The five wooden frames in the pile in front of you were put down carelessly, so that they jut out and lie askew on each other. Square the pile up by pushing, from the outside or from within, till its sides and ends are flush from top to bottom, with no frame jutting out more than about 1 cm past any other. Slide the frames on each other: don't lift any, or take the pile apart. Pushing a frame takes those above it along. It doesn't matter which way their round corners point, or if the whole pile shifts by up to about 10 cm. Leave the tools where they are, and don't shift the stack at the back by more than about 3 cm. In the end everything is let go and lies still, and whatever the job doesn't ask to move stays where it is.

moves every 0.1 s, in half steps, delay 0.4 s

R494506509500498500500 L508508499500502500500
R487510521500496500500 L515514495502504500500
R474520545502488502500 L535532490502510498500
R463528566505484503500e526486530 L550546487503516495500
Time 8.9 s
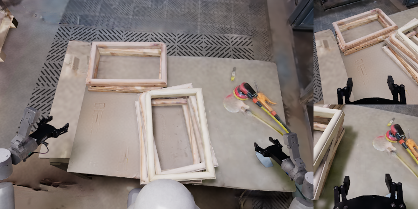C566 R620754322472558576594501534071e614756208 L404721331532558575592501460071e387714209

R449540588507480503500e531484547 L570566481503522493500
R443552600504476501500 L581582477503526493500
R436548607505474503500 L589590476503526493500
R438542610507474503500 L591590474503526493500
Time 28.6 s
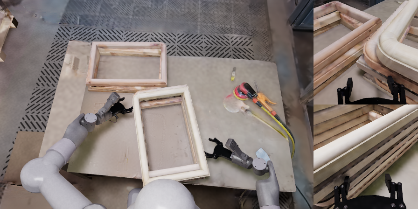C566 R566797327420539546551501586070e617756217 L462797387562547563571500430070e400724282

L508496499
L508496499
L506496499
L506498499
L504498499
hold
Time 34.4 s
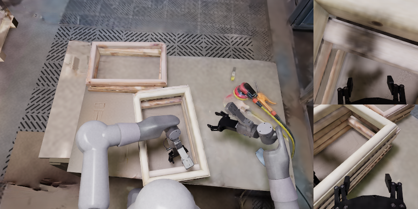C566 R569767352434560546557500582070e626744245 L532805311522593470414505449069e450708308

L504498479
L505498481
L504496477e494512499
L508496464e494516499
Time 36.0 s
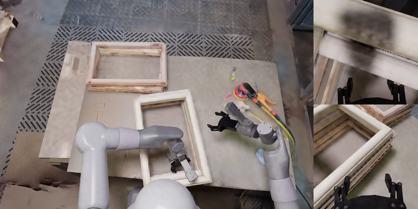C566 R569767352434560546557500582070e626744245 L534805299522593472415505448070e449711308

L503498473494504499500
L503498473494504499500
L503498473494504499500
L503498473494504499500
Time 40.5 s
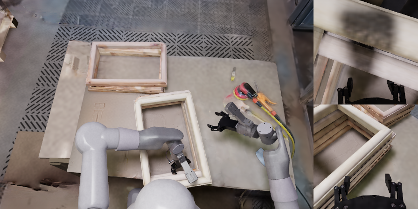C566 R568767352436561546558499581070e625745246 L535805298522593471414505449070e448710308

R378496520497514496500 L500410512498468488500
R363494518498514498500 L501398504500466486500
R359492517496512499500 L498400502500462486500
R357492519496512499500 L492414503500466486500e429492476
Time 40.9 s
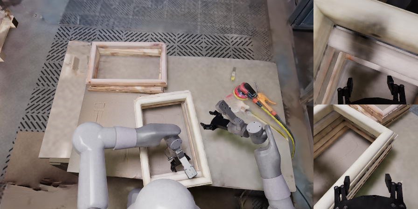C566 R557769355442565549565500576070e620750251 L534799301528592471420506440070e443709307

R368498525494518491500e458458605 L483428509500468486500
R366506524494518489500e434470607 L475444510498466486500
R364508522492518487500e404486602 L466452512498466488500
R378514520494516489500e401496583 L454462518498464486500
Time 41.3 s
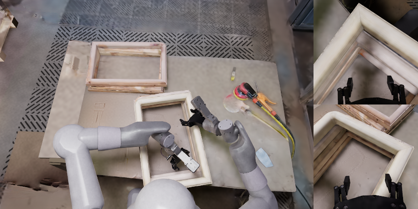C566 R533769359448567553572502569070e608756265 L533779303543588481440512421070e429704303

R391518517497512492500e410500563 L445468524497462484500
R425526513497504496500 L428480529495456485500
R460536515498504498500 L415486535497452484500
R478552516 L396494545497448482500
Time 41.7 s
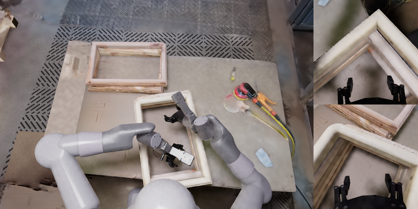C566 R513772364460572556581500558070e599753278 L526769306555583493464516408070e413706295

R486564515498502500500e506484511 L385500549494442479500
R495550515e511474514 L379504552494440479500
R503524520 L375506553494440479500
R500504512 L377504552496440478500
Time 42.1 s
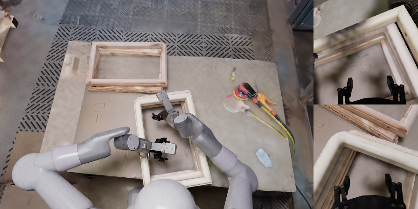C566 R503779368463573557583499556070e589752285 L509766315564576513500516401070e395710276

L377506550497440480500
Re508480511 L396506541495448485500
Re510474512 L411504536496458487500
R505496505 L441502525498472490500
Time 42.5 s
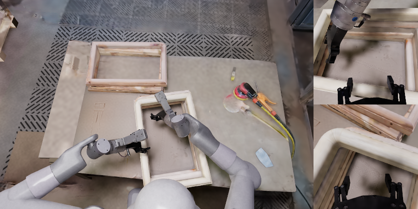C566 R503786370464574557584499554070e590749286 L483766327564566540545509411070e383711250

L464502516499482494500
L487500506499494496500
hold
hold
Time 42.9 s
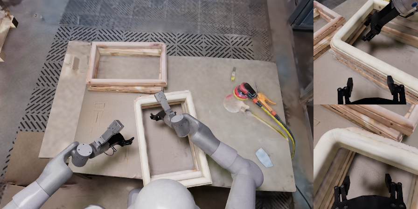C566 R502786370464574557584499555070e591747288 L464767335554561558572501431070e381709236

hold
hold
hold
hold
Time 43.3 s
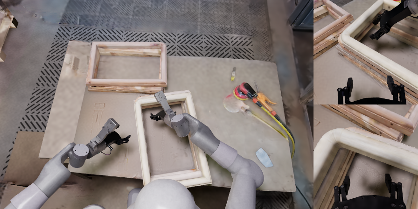C566 R502786370463574557584500555070e591747288 L463767336554560559573500432070e381709235

R499502506
R498502513
R493502519
R490500524
R492500524e491476518
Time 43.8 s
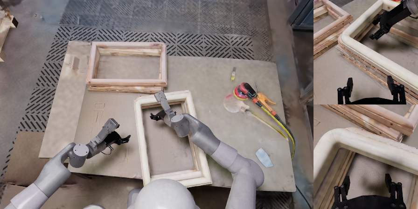C566 R502786371464574557584499554070e591746288 L463767336554560559573500432070e381709235

R492498522e493476518
R497494527
R495494531
R496494535
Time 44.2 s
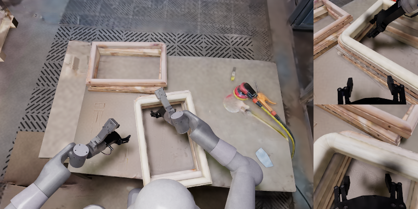C566 R502787375463574556584500554070e590745290 L463767336554560559573500432070e381709235

R494496536
R495494527
R495494519
R496496511
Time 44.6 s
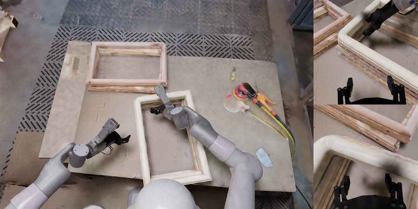C566 R501787381463574556584500555070e588741293 L463767336554560559573500432070e381709235

R497496505
R496496503
R496496501
R496496501
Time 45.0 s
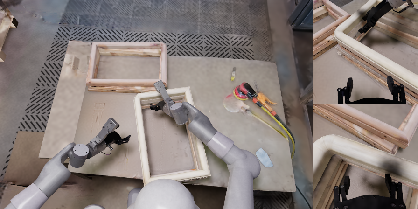C566 R501787385464574556584500555070e586740295 L463767336554560559573500432070e381709235

R496496501
R496496501
R496496501
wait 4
R501508492
R503518483
R506560479
R507596481
R505624483493500497500
R503632491493500497500
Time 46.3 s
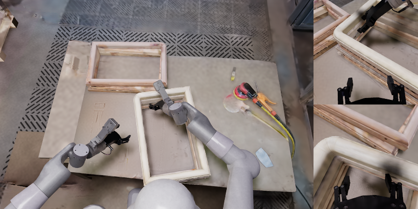C566 R500787384463573557584499555070e585741294 L463767336554560559573500432070e381709235

R498606498
R496580503e466526492
R498540511e473516497
R497520509
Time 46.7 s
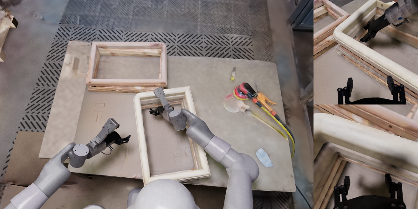C566 R500806383463573558584499555070e584745292 L463767336554560559573500432070e381709235

R502512512
R500500500500500500500
R500500500
R504510499
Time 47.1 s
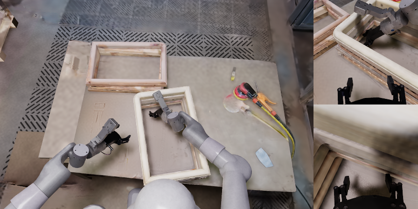C566 R499813385463573557583499555072e579748291 L463767336554560559573500432070e381709235

R502508498
R501508496
R501508496
R506512491496500499500
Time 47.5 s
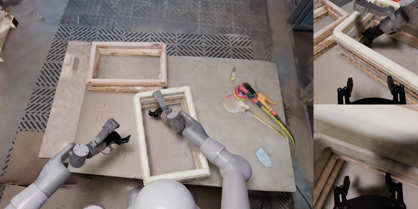C566 R499812386463573558584499555072e579748291 L463767336554560559573500432070e381709235

R509516484493500497500
R510522486495500497500
R507528493
R507526493
R503520493
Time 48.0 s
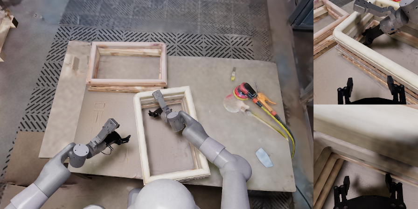C566 R499813384463574556583500555072e579748291 L463767336554560559573500432070e381709235

R501514494
R501512494
R501510494
R501510494
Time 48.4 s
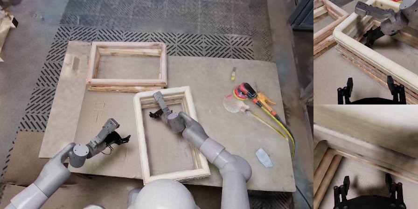C566 R500816384464574556584499555072e579749291 L463767336554560559573500432070e381709235

R501510494
R501510494
R501506496
R502504498
hold
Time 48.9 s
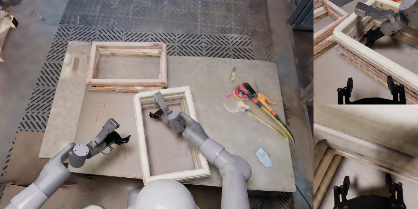C566 R500816384464574556584499555072e579749291 L463767336554560559573500432070e381709235

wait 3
R501498504
R499496506
R497492515
R496488521
R498488521
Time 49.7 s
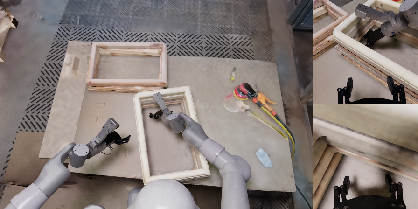C566 R500817384464575556584500555072e579749291 L463767336554560559573500432070e381709235

R497490517
R498488521
R500500500500500500500
R500500500
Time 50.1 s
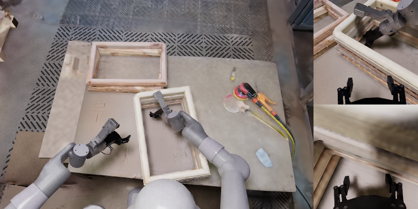C566 R500818385464576554583500555072e577748292 L463767336554560559573500432070e381709235

R501500492
R503500495
R499500496
hold
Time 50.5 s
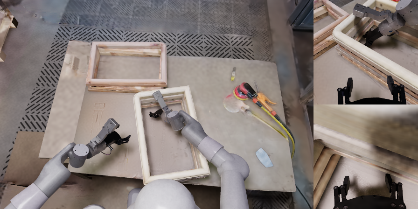C566 R500818385464576554583500556072e577748292 L463767336554560559573500432070e381709235

hold
hold
R500488500502502502500
R496478501505502503500
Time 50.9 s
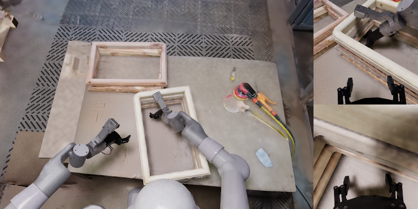C566 R500818384464576554583500556072e578749292 L463767336554560559573500432070e381709235

R496480503
R499488504
R501492508
R500492510
R498494511
R495494509
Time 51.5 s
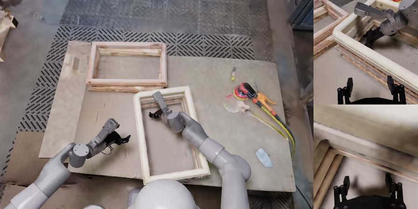C566 R499816384463575556583500555072e579749291 L463767336554560559573500432070e381709235

R495494509
R495494509
R496494511
R496492513
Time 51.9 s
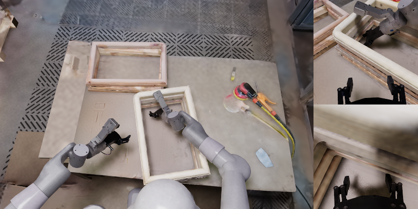C566 R500815385463575556584500555072e578748292 L463767336554560559573500432070e381709235

R497488515
R499486516
R499486518
R500486520
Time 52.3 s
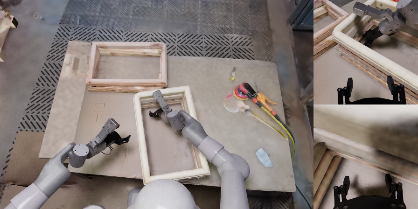C566 R499816386463575554583501555072e577748292 L463767336554560559573500432070e381709235

R500486520
R500486520
R502486520
R502484522
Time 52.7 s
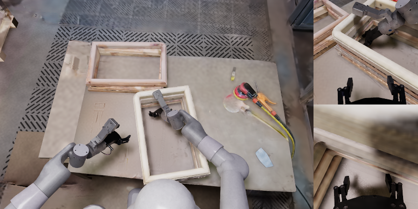C566 R499817386463576554583501555071e576747293 L463767336554560559573500432070e381709235

R500500500500500500500
R500500500
R501498492
R501498492
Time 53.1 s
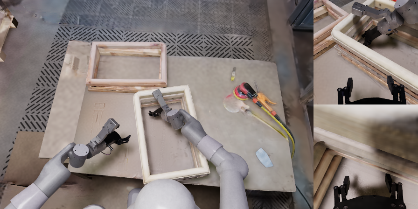C566 R499817387463576554583501556071e576747293 L463767336554560559573500432070e381709235

R501500496
hold
hold
hold
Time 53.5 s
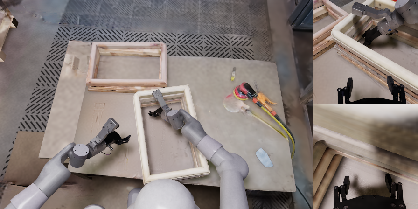C566 R499817386463576554583501556071e576748293 L463767336554560559573500432070e381709235

hold
R497498505505512503500
R493496507511522504500
R482498503513528506500
R478498504516532507500
R478500500514528508500
R482500499511524506500
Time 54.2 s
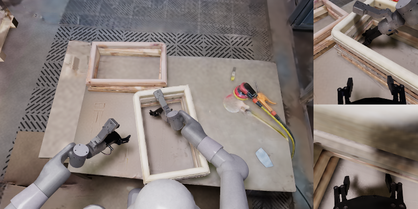C566 R500816388468573560588499548071e575750291 L463767336554560559573500432070e381709235

R486500502505514505500
R490502502
R497500505
R495498507
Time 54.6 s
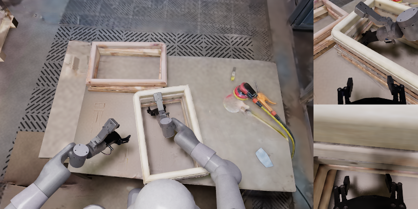C566 R498815390480564574596499527071e570756288 L463767336554560559573500432070e381709235

R493496507
R494492509
R495494509
R495494509
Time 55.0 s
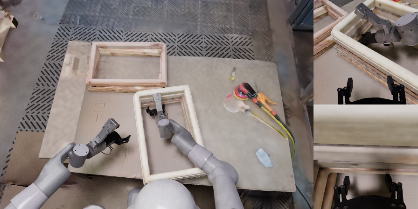C566 R498816390481565574597500525071e568757287 L463767336554560559573500432070e381709235

R496492511
R499490514
R499490514
R499488516
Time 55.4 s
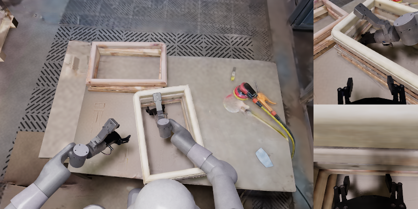C566 R497817390481565573597500525072e567756287 L463767336554560559573500432070e381709235

R501488516e498484513
R501488516e499484514
R503486518
R503486518
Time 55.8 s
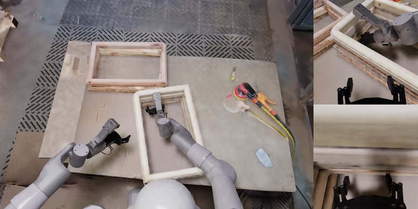C566 R497817391480565573597501526072e566756288 L463767336554560559573500432070e381709235

R503486518
R503488520
R503488520
R503486518
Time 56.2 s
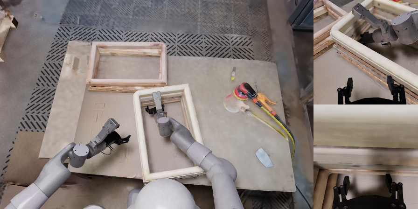C566 R497817392480566573597501526072e566754289 L463767336554560559573500432070e381709235

R503486518
R503486520
R500500500500500500500
R500500500
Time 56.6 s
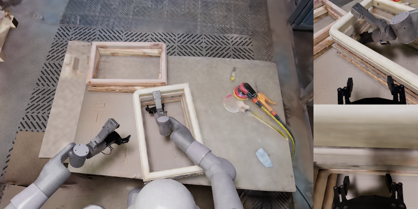C566 R496817393480566573597501526072e565754290 L463767336554560559573500432070e381709235

hold
hold
hold
R500494502504500499500
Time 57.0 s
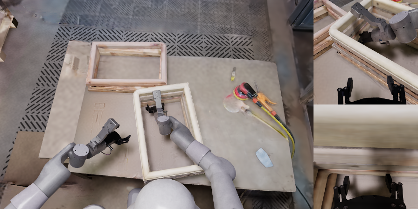C566 R496817394480566573597501526072e565753290 L463767336554560559573500432070e381709235

R499488504506502497500
R499492506
R497496507
R497494507
R498492511
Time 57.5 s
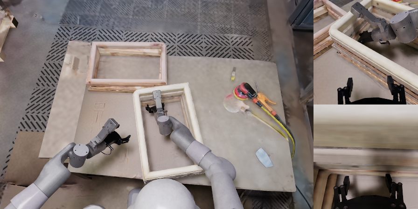C566 R497816394481565574597500525072e565753290 L463767336554560559573500432070e381709235

R499492514
R499492514
R500500500500500500500
R500500500
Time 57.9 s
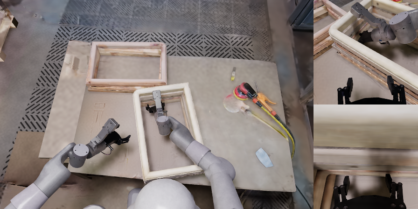C566 R497817395481565574597499525072e564753290 L463767336554560559573500432070e381709235

R498498490
R498500490
R499502494
hold
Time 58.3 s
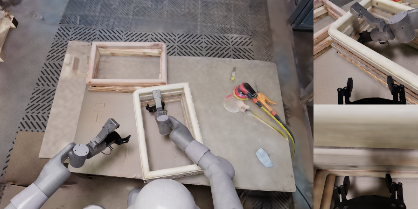C566 R497817395481565574597499525072e564753290 L463767336554560559573500432070e381709235

hold
hold
R500498488
R504496475
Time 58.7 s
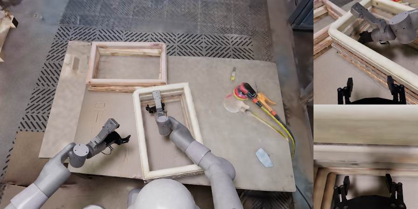C566 R497816393481565574597499525072e566754289 L463767336554560559573500432070e381709235

R505472471500496500500
R506448475500492500500
R504410489502488502500
R502382502504486501500
R504376509504486501500
R505388507504488501500
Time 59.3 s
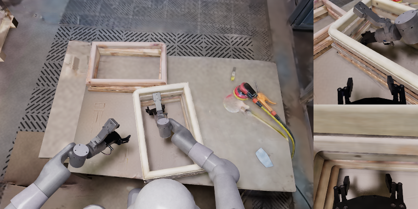C566 R497812388479566572596500528072e571754289 L463767336554560559573500432070e381709235

R515404503504488501500e529486503
R520416498504488501500e530490499
R529434491502488502500
R536440487502486502500
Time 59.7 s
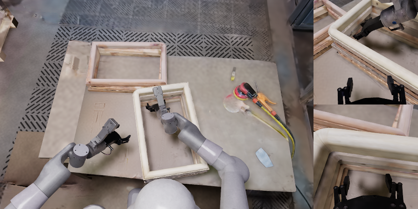C566 R498790387471565570593500538072e580749290 L463767336554560559573500432070e381709235

R550446487504486501500
R562454483504486499500
R575468478502486500500
R585474475502484502500
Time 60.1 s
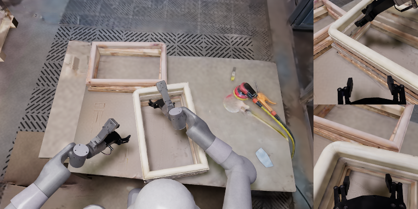C566 R502776385463564568588501547072e589746290 L463767336554560559573500432070e381709235

R606486467504482499500
R621492462504480499500
R634498456502480498500
R640498455504480497500e583458408
